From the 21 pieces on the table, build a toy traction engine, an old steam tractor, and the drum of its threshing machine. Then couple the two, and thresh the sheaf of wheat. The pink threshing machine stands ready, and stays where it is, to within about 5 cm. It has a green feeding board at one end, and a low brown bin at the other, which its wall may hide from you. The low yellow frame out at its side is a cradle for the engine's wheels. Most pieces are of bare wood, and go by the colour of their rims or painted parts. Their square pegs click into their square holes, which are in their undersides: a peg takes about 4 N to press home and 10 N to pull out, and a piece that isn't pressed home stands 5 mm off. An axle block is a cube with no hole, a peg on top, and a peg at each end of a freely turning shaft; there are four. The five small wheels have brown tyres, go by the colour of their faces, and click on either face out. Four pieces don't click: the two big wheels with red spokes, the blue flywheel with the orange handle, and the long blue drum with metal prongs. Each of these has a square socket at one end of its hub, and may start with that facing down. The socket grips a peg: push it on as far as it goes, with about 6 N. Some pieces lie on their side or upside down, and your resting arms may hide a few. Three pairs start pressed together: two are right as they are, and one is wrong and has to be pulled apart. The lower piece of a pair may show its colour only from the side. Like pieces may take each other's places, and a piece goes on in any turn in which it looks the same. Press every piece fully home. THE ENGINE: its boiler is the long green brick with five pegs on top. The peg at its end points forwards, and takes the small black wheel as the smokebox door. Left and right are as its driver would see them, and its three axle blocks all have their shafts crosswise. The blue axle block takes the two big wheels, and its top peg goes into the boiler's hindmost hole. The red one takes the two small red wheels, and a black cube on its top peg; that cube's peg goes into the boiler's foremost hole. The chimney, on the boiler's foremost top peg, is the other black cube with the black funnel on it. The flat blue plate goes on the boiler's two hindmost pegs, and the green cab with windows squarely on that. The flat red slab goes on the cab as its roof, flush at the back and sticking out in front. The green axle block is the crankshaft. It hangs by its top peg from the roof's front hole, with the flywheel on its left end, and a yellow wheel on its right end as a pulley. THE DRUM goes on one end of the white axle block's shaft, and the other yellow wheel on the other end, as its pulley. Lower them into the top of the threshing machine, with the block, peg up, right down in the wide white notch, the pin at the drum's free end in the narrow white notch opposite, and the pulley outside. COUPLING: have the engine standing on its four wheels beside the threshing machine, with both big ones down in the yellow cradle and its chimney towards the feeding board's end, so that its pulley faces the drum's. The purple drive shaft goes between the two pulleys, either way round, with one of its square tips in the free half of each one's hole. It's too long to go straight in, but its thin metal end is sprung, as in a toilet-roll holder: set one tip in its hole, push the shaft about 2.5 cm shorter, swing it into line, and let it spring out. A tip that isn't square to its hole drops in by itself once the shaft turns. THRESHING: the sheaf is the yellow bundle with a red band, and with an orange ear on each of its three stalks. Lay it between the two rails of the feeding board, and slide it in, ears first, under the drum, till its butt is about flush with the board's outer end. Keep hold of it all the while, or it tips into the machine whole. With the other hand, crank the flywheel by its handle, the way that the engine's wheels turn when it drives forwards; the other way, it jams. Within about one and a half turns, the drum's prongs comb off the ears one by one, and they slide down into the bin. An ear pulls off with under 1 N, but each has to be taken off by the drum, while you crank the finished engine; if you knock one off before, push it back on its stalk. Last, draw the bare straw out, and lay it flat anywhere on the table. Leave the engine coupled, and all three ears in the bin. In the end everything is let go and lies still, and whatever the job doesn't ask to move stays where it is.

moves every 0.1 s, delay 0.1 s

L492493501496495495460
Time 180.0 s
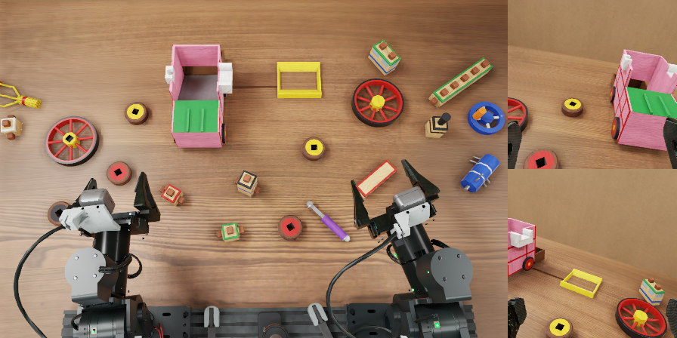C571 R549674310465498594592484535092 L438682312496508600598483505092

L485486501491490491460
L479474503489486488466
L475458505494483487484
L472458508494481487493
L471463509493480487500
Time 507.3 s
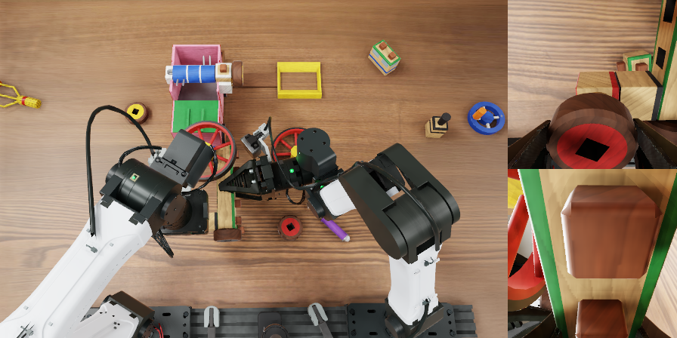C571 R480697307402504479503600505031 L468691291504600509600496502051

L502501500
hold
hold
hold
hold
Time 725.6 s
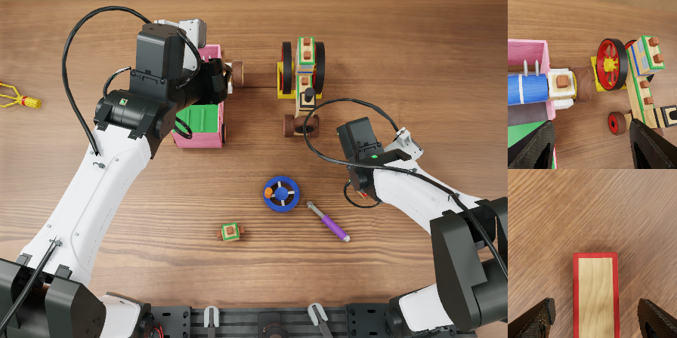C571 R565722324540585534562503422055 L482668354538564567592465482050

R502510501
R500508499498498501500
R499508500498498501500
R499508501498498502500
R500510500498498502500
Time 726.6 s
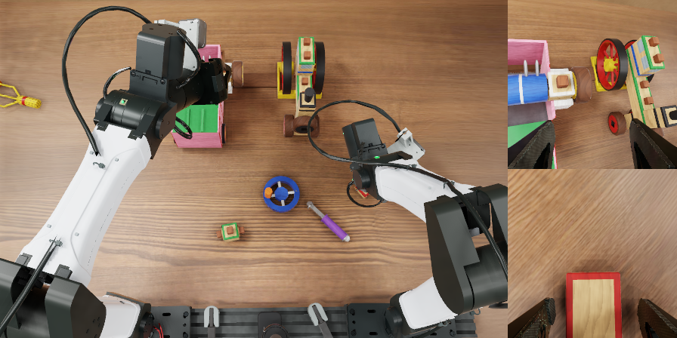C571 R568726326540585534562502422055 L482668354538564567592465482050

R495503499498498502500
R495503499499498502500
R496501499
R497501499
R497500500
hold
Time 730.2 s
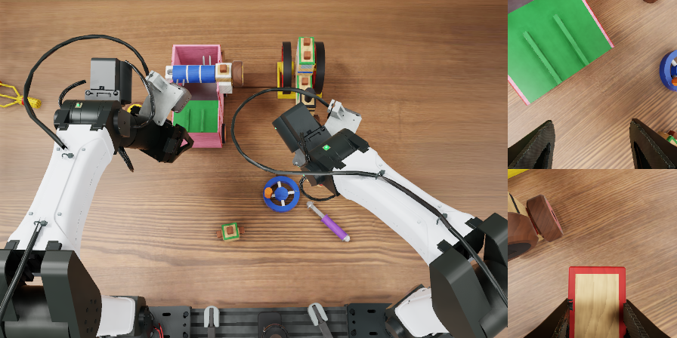C571 R532702328520586546590502457031 L464693330546585526578475443050

R461493497500487500490 L502526466495517492500
R454492494500485500490 L501530462494518491500
R463493497501489501490 L503524469496516491500
R463495495501489501490 L505522468497515490500
R461496492501488500490 L506521465498515488500
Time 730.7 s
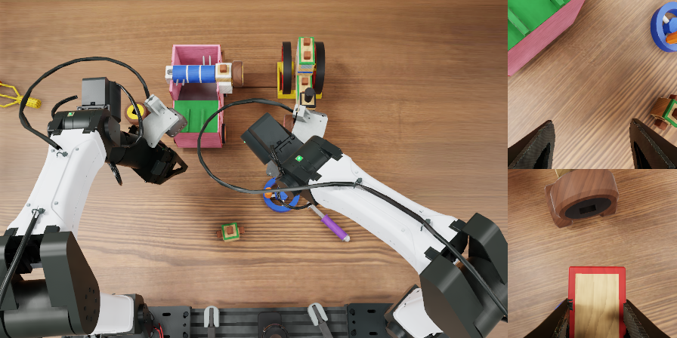C571 R518700325512586549596502473031 L461701321553584514567469433050

R453496489501485500490 L506524461497516486500
R463496493501489500490 L507518468498513488500
R465498491500489501490 L509517468500513486500
R462500488501488501490 L510516466501512484500
R455501484500486501490 L510519461500512482500
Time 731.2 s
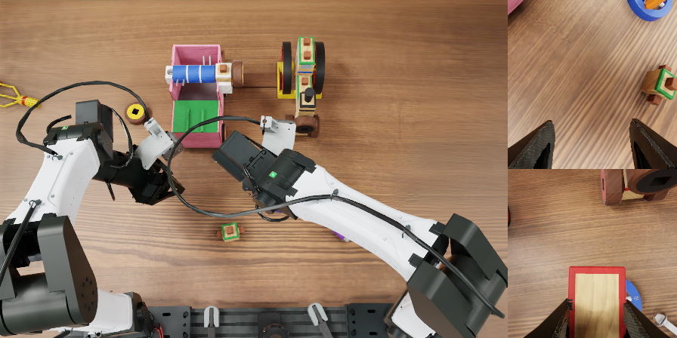C571 R505699320504586550599502489031 L460708312563578505553461425050

R463500489501489501490 L510513468501510485500
R464503489501489502490 L512511468504509484500
R462506486501489502490 L513510467505508483500
R459509482501487501490 L514512464505508482500
R465508485501490501490 L513509471505507484500
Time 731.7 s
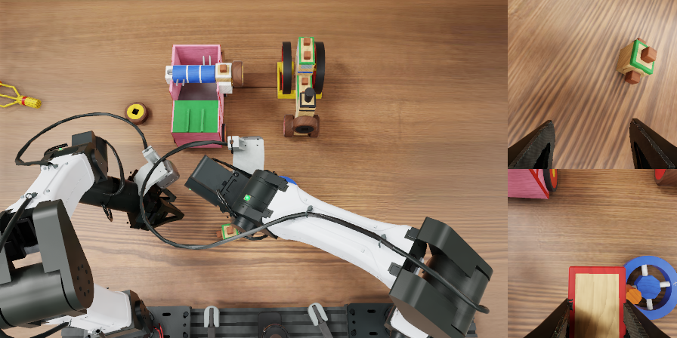C571 R493702312496587550600501505031 L461714300574567498539455420050

R474511491501493502490 L514506474506505485500
R479513495501495502490 L514504476506503486500
R484516495501496501490 L514503477505502487500
R489520493500496499490 L513502480504501488500
R494520493499497498490 L512501483504500489500
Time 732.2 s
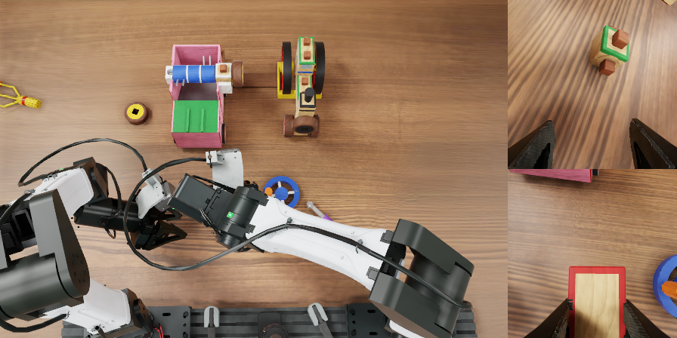C571 R484705309489585551599504514031 L463717292581558497529455415050

R496519493499497497490 L511500484503500490500
R496518494499498498490 L510500485502500490500
R495517494499498498490 L510500485502500491500
R496517494499498498490 L511500485502500491500
R495517494499498498490 L511499485502499492500
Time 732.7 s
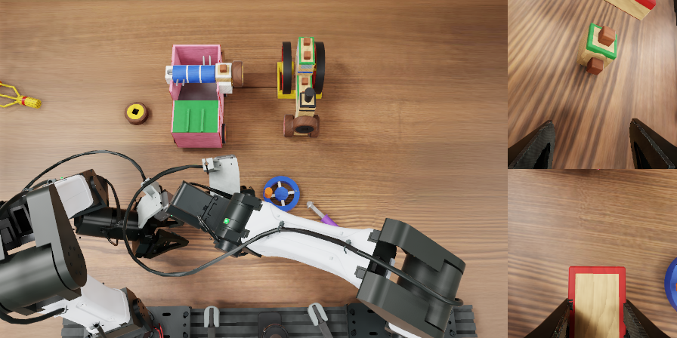C571 R483709307489586550599504516031 L464718289585553498525457413050

R496514495 L509499488501499493500
R497512495 L508498490500499494500
R498510496 L508498491500499494500
R498509497 L508498491499498494500
R498509497 L508498491499498494500
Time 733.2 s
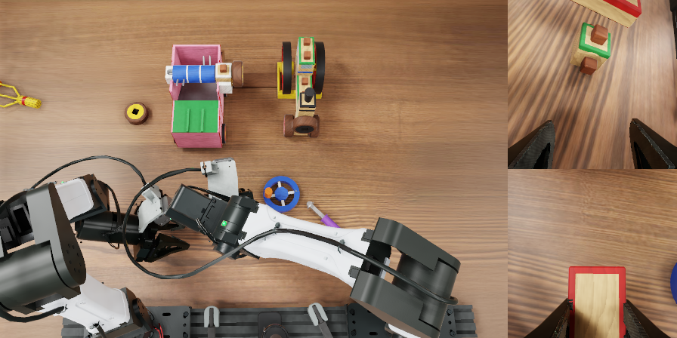C571 R482711307489586550599503517031 L465718288586551498523458412050

R498509497 L508497491499498495500
R499508497 L506498494499499496500
R500505498 L504498497
L502499499
hold
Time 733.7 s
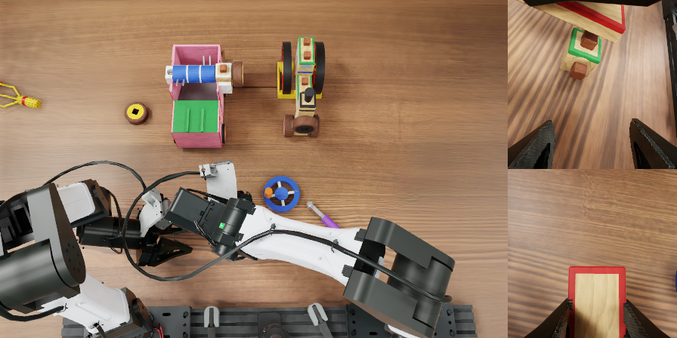C571 R482713306489586549598502518031 L467717286588547499523456413050

hold
hold
R500501501500500501490
R499502501500500502490
R500503501
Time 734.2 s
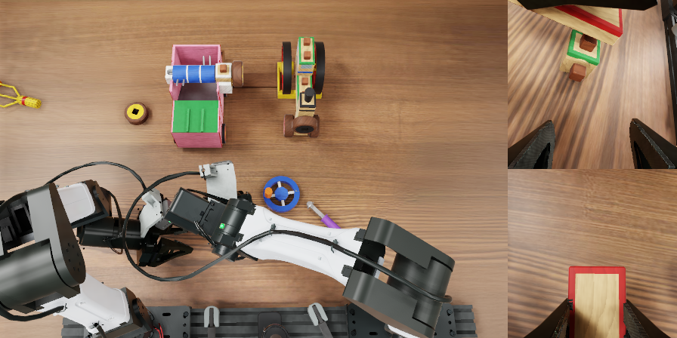C571 R481713306488586550598503518031 L467717286588547499523456413050

hold
R501501501
R501502501
R501502502
R501502502
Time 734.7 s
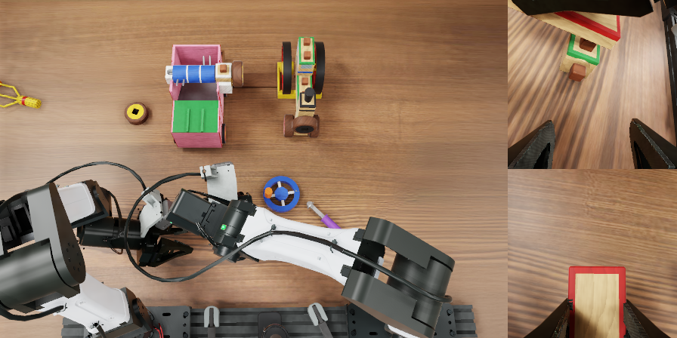C571 R481714306488586549598504518031 L467717286588547499523456413050

R501502501
R501502501
R501502502
R501501502
R501501502
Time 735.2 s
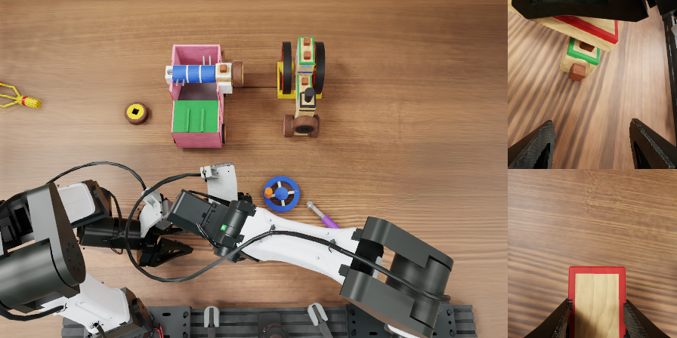C571 R481715306488586549598504518031 L467717286588547499523456413050

hold
R501501501
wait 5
R500501500
R500501499
R500501498
R501502499
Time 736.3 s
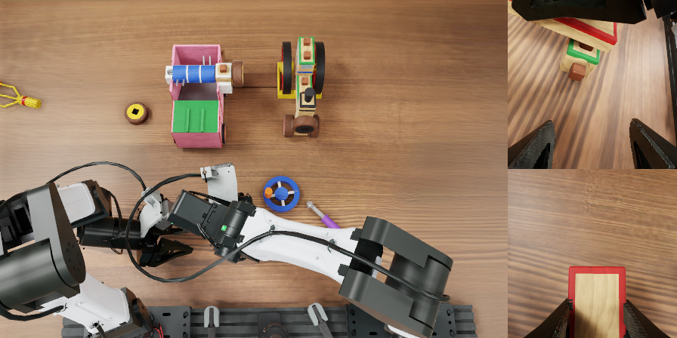C571 R481716306487586549598504518031 L467717286588547499523456413050

hold
R500502500
hold
R500502500
hold
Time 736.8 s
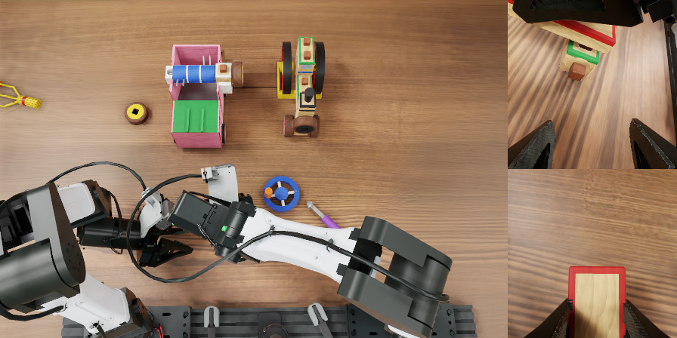C571 R482716306488586549598504518031 L467717286588547499522456413050

hold
R500501500
hold
R500502500
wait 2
R500501500
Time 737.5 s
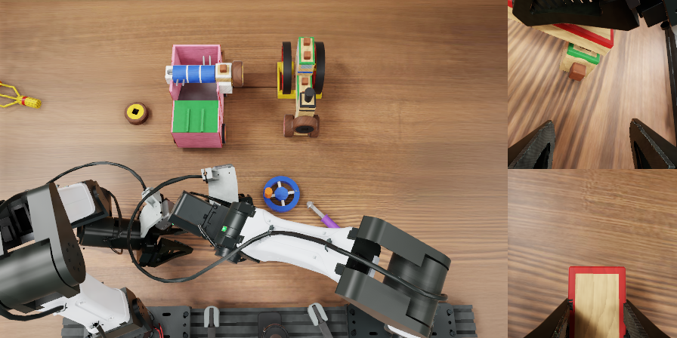C571 R482717306488586549598504518031 L467717286588547499522456413050

hold
R500502500
hold
hold
hold
hold
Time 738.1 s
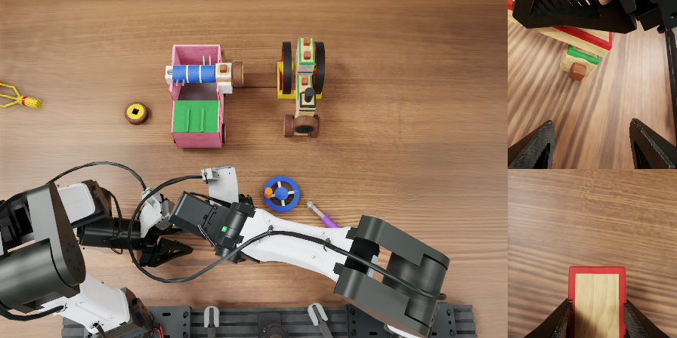C571 R482718306488586549598504518031 L467717286588547499522456413050

R503508498499500499490
R506517497498500497490
R510521494496499495490
R512524492495499493490
R512521492495499494490
R512520493495500494490
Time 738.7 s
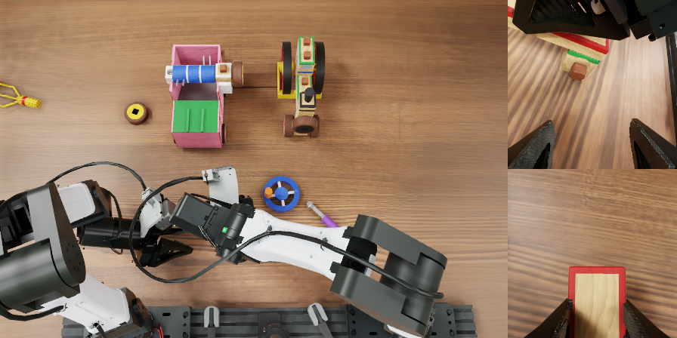C571 R482719306487586549598504518031 L467717286588547499523456413050

R512520492495500494490
R511520492495499494490
R511520492495499494490
R508513495497500496490
R504507498498500498490
R502503500499500499490
R500500501500500500490
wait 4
R500493501 L493497513497500504526
R500486501499501501490 L486494526494501507526
R499481502 L481492537493501510512
R493479504498502508490 L479492540493501513500
R487477508496503515490 L479492538492500514500
